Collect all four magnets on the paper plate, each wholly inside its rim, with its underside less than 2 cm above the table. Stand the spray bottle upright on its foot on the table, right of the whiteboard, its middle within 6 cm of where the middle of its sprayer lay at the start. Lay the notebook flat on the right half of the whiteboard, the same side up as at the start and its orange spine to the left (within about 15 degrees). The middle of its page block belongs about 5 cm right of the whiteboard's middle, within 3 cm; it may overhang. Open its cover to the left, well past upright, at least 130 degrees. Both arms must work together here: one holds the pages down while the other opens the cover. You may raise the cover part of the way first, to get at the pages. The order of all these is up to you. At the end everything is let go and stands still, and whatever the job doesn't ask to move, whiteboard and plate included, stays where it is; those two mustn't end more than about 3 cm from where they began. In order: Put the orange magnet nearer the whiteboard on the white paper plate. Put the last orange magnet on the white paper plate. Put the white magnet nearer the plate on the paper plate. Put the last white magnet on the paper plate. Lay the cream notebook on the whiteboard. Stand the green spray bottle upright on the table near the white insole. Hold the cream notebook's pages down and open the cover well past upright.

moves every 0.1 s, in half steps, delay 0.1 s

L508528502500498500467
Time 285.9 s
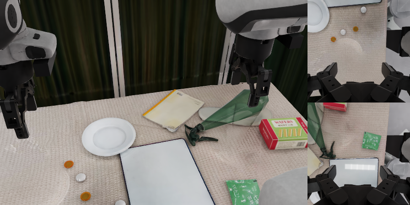C538 R560608389501600498521498402085e584522274 L439609365499600496515496401085e461521251

L518558503502498500467
L526586505502496500469
L524578501498496500485
L530586502496494497500
L533590506499494496500
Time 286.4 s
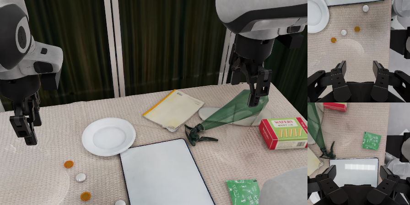C538 R560608389501600498521498402085e584522274 L441617365497600498515498401052e461521252

L537600509499494496500
L531582506497494495500
L532586504497494495500
L533588506497492495500
L537600507499492496500
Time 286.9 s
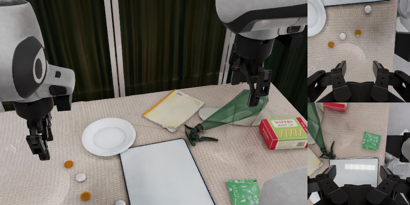C538 R560608389501600498521498402085e584522274 L445630366498600499516499401052e460518259

L532582502497494495500
L534586502496494497500
L534590504497492495500
L538600505499492496500
L533584500497494495500
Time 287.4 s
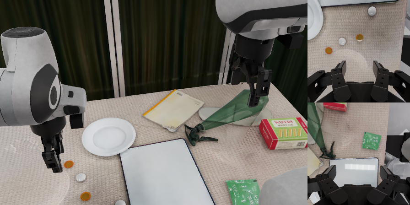C538 R560608389501600498521498402085e584522274 L449643368498600500518501402052e458515269

L533590498494494497500
L533592500496492497500
L534596502496492497500
L531584500496492497500
L529578497494494497500
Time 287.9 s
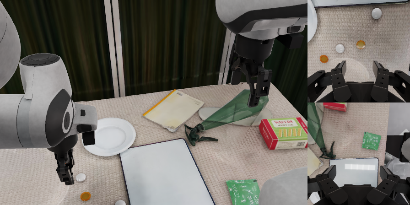C538 R560608389501600498521498402085e584522274 L452655369498600501520502402052e457513283

L525570499496494497500
L522562500496494497500
L520556502
L516548501
L514542503
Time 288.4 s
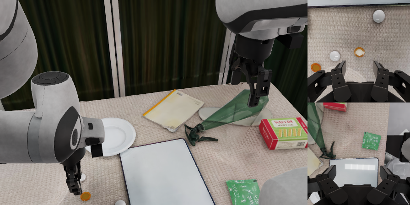C538 R560608389501600498521498402085e584522274 L456666368500600501522501402052e456514297

L513538505
L513536507
L511536506498498500500
L511536506
L509532504
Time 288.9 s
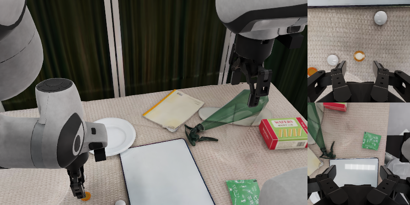C538 R560608389501600498521498402085e584522274 L457669369500600501523501403052e455515303

L508526502
L506520503
L506518503
L506516503
L506516503
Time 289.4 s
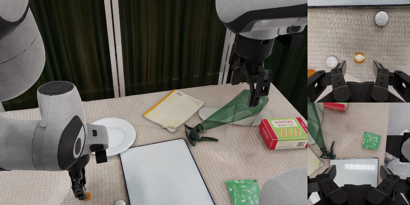C538 R560608389501600498521498402085e584522274 L458671369500600501523501403052e455516306

L504516501
L504512501
L502508500
hold
hold
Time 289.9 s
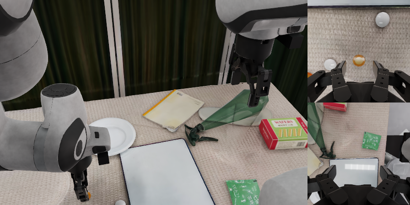C538 R560608389501600498521498402085e584522274 L459674369500600499523499403052e455517309

L498496502
L496494499
L496496499
L496496499
L498496498
L498496498
L500496498
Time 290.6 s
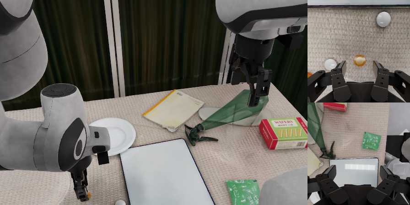C538 R560608389501600498521498402085e584522274 L459674369500600499523499403052e454517310

L498496498
L498510498
L498522500
L498528498
L497538495
L497542493
L499542494
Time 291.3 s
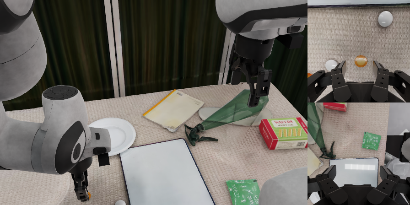C538 R560608389501600498521498402085e584522274 L458675370500600501523501403052e454518312

L501534496
L504530499498498500489
L506530501498500500489
L506526503498500500490
L503526505
